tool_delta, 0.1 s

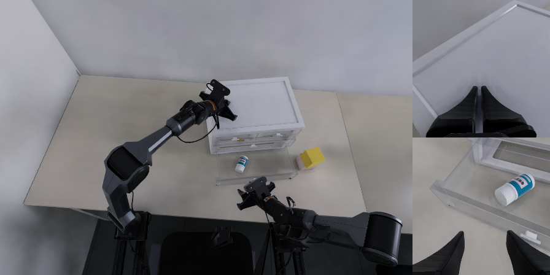R 176 897 231, -39 72 58, 85 4 52, 51. L 93 727 521, 53 60 60, 75 0 -66, 3. Camera 969, 2 89 45, 100 -2 0

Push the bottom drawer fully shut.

R483536506476496526501 L472498510500491499499
